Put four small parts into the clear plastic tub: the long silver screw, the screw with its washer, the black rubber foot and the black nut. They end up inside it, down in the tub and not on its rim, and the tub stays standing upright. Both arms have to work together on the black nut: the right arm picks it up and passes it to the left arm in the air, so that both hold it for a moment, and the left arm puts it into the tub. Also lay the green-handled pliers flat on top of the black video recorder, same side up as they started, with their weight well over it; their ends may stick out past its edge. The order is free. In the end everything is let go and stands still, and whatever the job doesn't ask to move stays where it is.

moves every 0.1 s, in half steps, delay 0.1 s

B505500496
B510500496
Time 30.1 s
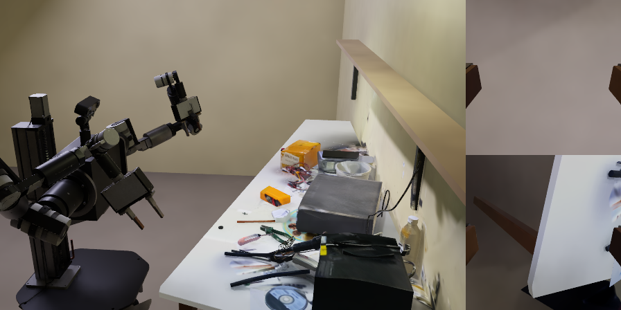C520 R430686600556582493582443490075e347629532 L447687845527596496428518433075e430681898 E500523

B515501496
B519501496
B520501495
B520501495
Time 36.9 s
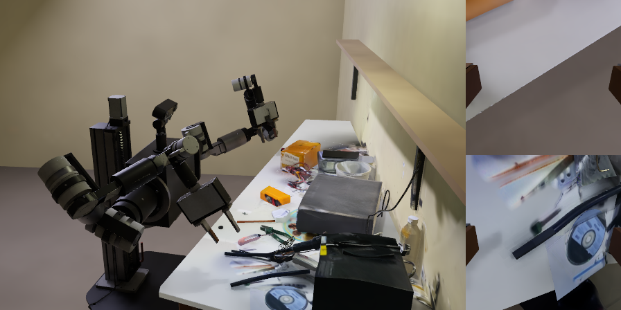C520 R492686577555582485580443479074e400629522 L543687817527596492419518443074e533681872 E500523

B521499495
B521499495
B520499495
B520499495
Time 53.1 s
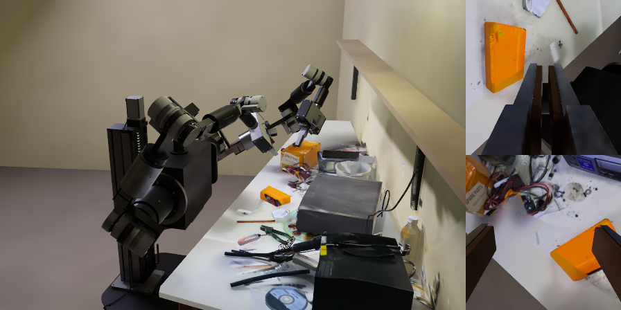C520 R537657698550570551516550415055e460603585 L564660713458576451445435447004e562646813 E501543

L639580535520496456497e490480492
L653580558525498454497e488478493
L657570582532500455497e487478491
L650556600534502456497e490480492
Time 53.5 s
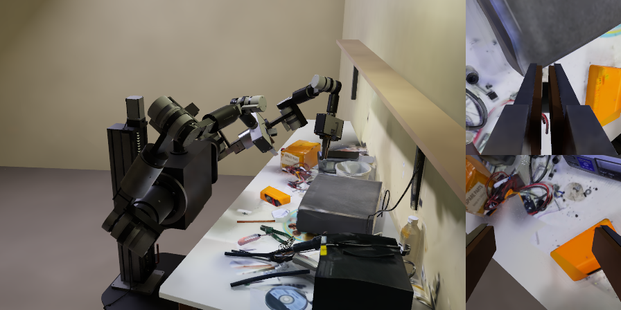C520 R537657698550570551516550415055e460603585 L595677723487593465429466438004e560642811 E501543

L633540606536504462497e490482494
L609522602534504471497e492486492
L577510583528504478497e494490493
L544504551517504487497e496494499
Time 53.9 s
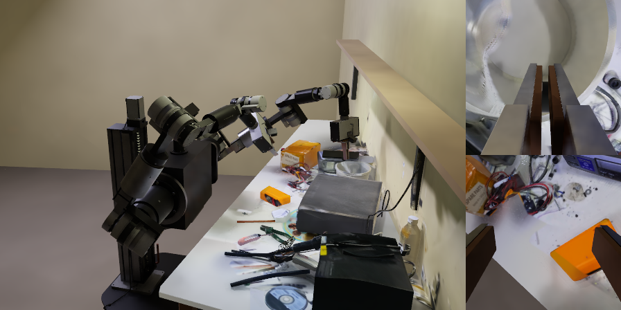C520 R537657698550570551516550415055e460603585 L621685745511599489422502437004e558639809 E501543

L515500519505502497497e498496500
hold
hold
hold
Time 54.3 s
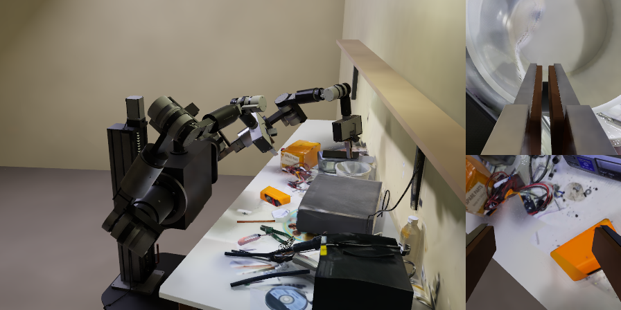C520 R537657698550570551516550415055e460603585 L625685749514599494422507438004e558639809 E501543

hold
L514550490501498498497e512520505
L530648474e534562512
L522668474500500502497e536572513
L506586490e518538508
L500518500
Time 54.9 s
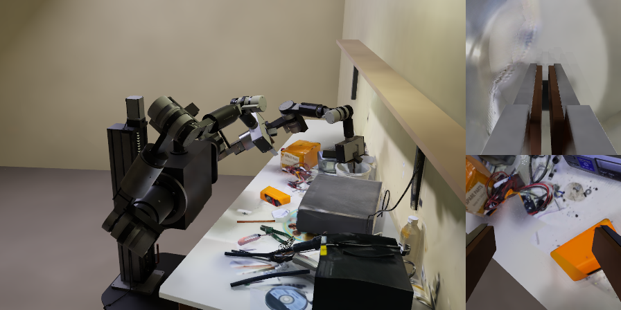C520 R537657698550570551516550415055e460603585 L629709745515599494422508438004e563648811 E501543

hold
hold
hold
L500502500500500500514
L500502500500500500513
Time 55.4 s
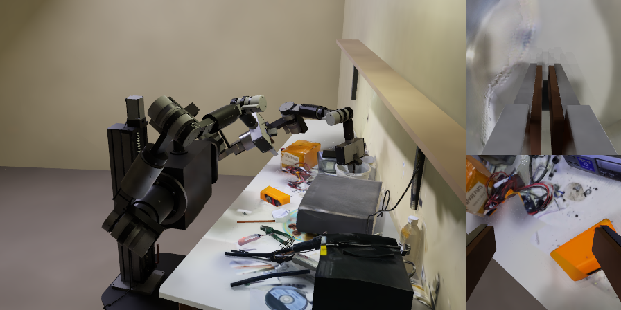C520 R537657698550570551516550415055e460603585 L629710745515599494422508438007e563648811 E501543

L500500500500500500505
hold
hold
hold
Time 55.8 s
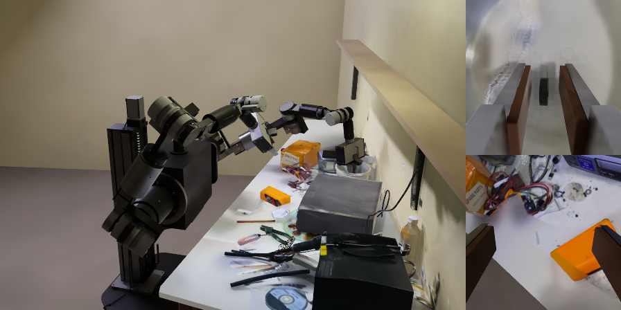C520 R537657698550570551516550415055e460603585 L629710745515599494422508438016e563648811 E501543

L494470501
L491438504
L472416497500508500500
L452408490500514500500
L441410486502524501500
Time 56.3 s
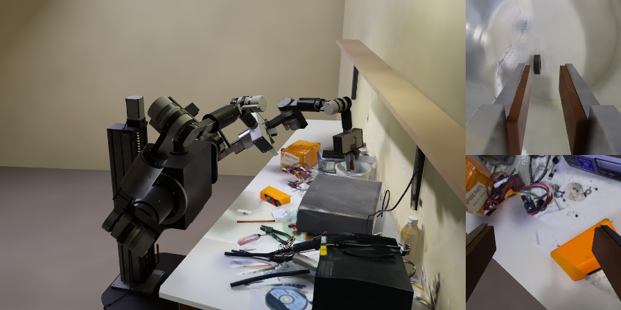C520 R537657698550570551516550415055e460603585 L624696745514599494420508441016e560642810 E501543

L436414483504532501500
L464452489502518500500
L493488496
hold
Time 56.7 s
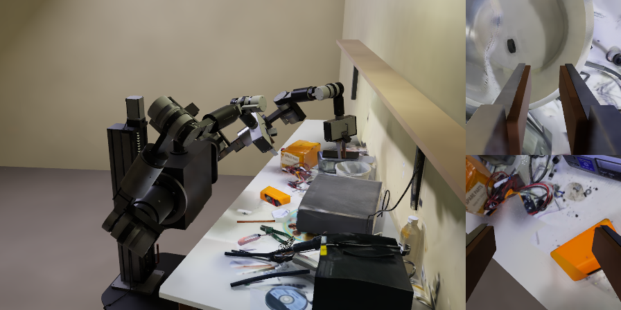C520 R537657698550570551516550415055e460603585 L615683742513599494412508454016e556636809 E501543

hold
R503522487497506505500e500500502
R510576450488520519500e501500512
R512636400478540535500e502498524
R506666356467556541500e501496535
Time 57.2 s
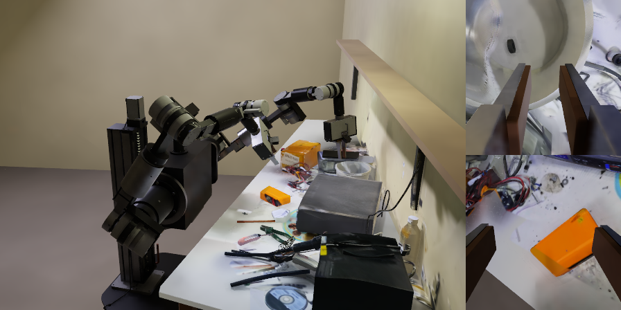C520 R538669689548578541501546411055e461603587 L615683742513599494412508454016e556636809 E501543

R492666324461566541500e500496541
R477642312462572537500e500496541
R467606323464568530500e499498537
R467568356470554520500e500498533
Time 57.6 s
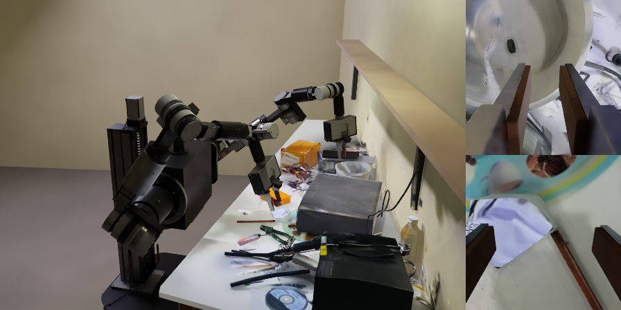C520 R535701652530595496446514417055e461602595 L615683742513599494412508454016e556636809 E501543

R478536413480532511500e499498521
R492512467493512504500e500500508
R499502494
hold
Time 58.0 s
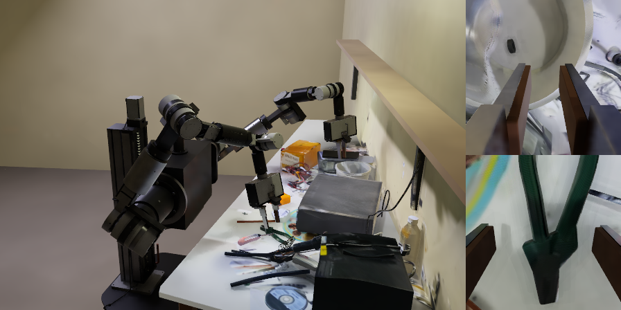C520 R531708636521596479430500429055e461602599 L615683742513599494412508454016e556636809 E501543

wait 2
R503514495e504504501
R507540486500502500500e516510500
R504546484e518510499
R500524492e510506499
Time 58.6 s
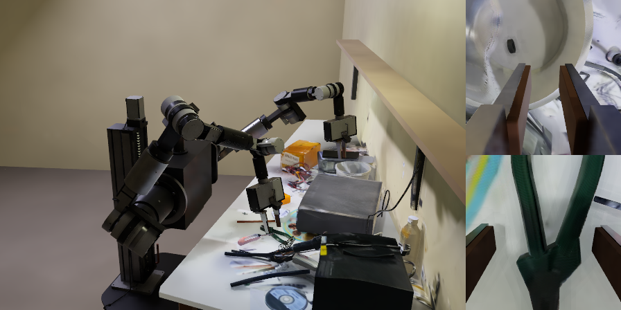C520 R532713635521596479429500430055e462603598 L615683742513599494412508454016e556636809 E501543

R500504498
hold
hold
hold
R500500500500502500460
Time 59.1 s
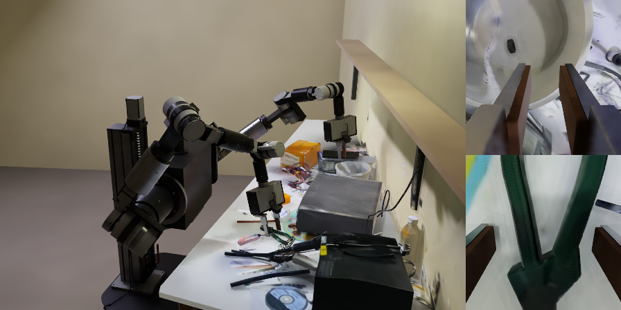C520 R532715634521596479429500430055e463604598 L615683742513599494412508454016e556636809 E501543

R500500500500502500460
R500502500500500500465
R500502500500500500465
R500500500500500500465
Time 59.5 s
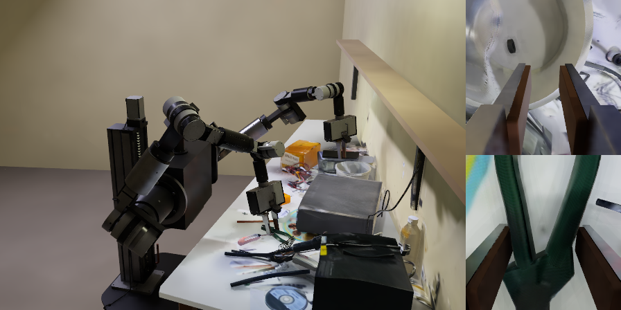C520 R532715634521596479429500430036e463603599 L615683742513599494412508454016e556636809 E501543

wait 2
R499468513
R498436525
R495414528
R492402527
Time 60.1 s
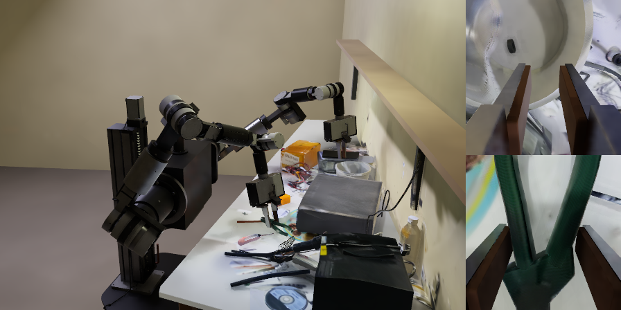C520 R531705637520596479429500430033e461602599 L615683742513599494412508454016e556636809 E501543

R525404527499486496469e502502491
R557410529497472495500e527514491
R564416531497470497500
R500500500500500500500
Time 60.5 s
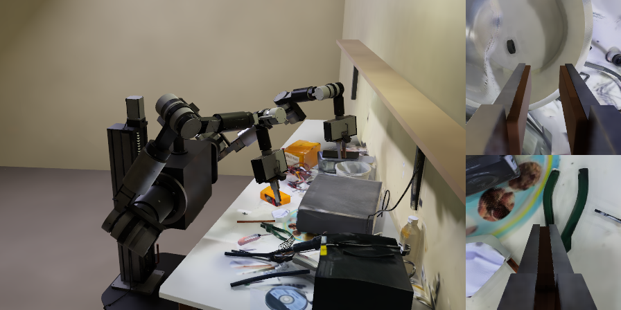C520 R538685643525595480439499421000e460602599 L615683742513599494412508454016e556636809 E501543

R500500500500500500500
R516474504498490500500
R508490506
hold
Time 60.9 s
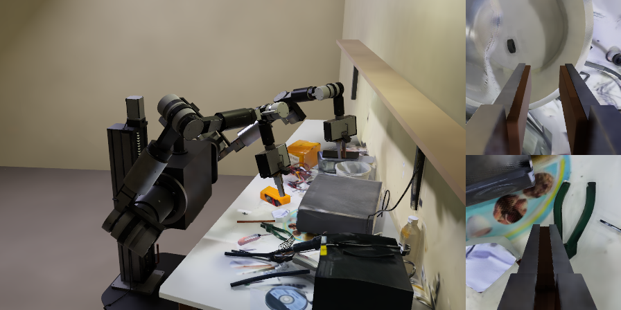C520 R540683643526595480441499419000e462603600 L615683742513599494412508454016e556636809 E501543

hold
R498512499500502502540
R493524496503504503540
R490526494503504503537
R490526494503504503516
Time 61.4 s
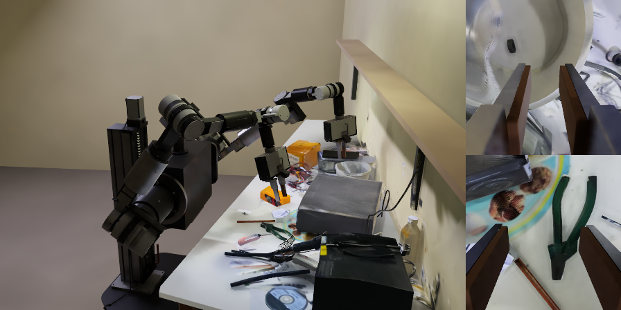C520 R539686643524595481440499420045e463603599 L615683742513599494412508454016e556636809 E501543

R495518497502504501505
R495518497502504501500e514510482
R493524496503504503500e519512477
R491526496503504503500
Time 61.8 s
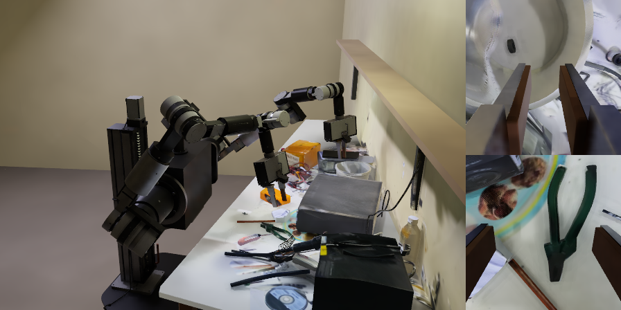C520 R537690642522596482438500422055e464604596 L615683742513599494412508454016e556636809 E501543

R491526496503504503500
R491526496503504503500
R492526494503504503500
R492524494503504503500
